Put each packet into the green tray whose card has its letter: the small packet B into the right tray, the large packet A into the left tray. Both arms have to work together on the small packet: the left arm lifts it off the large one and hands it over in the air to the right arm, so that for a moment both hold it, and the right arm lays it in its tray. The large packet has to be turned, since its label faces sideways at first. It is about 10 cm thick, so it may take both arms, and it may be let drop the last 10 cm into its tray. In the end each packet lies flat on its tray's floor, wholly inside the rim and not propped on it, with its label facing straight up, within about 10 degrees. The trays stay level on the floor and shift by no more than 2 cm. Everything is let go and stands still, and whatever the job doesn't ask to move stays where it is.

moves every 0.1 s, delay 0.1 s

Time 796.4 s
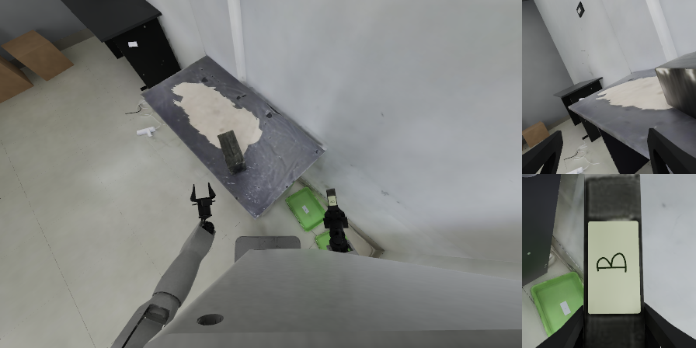C569 R596716286526556579592462497041e586629150 L424699315479474594587538530067e432641183 E500569

R518516481499512505490 L488513495502491492500
R517518480498512505490 L487517497502492494500e529510511
R519520478499513506490 L483520499503492495500e533511518
R518518481499512505490 L487521499503493495500
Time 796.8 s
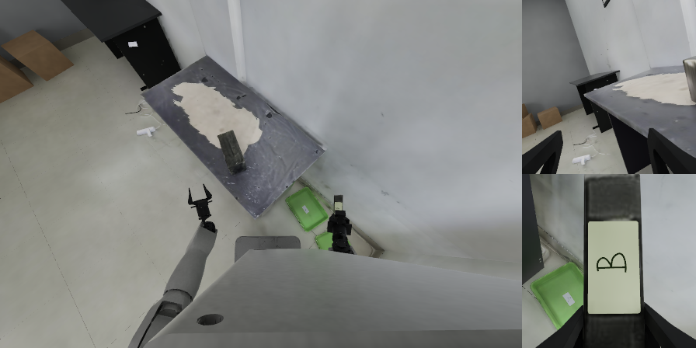C569 R605723278535560572593469480041e580630149 L415706313464473590586529543067e441645186 E500569

R517518480499511506490 L501527501502497496500
R518519480499512507490 L499533502501497497500
R518517482499511505490 L497528504500497498500e480501533
R507511489499506503490 L496513507
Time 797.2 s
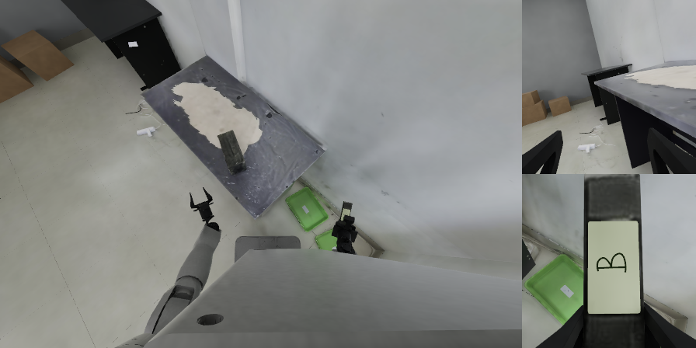C569 R614730270542564564591476465041e575631149 L420720311460476588586523546067e444647196 E500569

R506511490499506504490 L484514507
R514514486500510505490 L483524505499498502500
R511513489500507503490 L495524502502500500500
R509517486499507503490e499522489 L503530501
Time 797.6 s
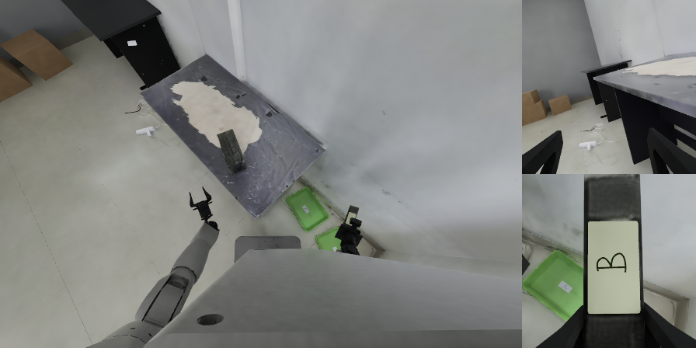C569 R619727267546566560587480456041e572629148 L414720313460475588585526546067e438646200 E500569

R504515489499505503490e502522488 L503524499
R510517488499506503490 L499530499
R517519485499509504490 L499537499
R522522481499512505490 L500542500498499500500
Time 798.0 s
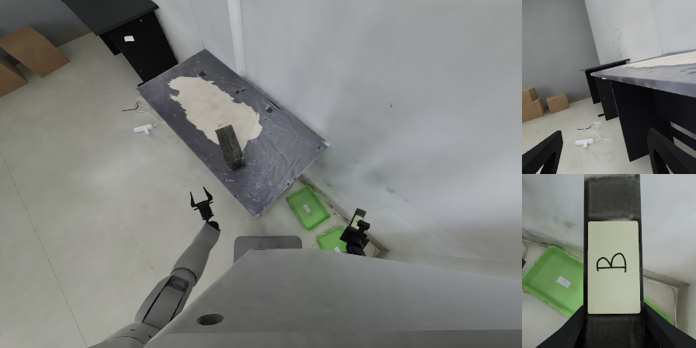C569 R624721262548569555583484447041e571626144 L415720313460475588585525546067e439646200 E500569

R508517488500507504490 L500529502502500500500
R498512495 L501515503503500500500
R505514491500505503490e501521492 L501522502
R514518484499510505490e498525493 L501534500e501531502
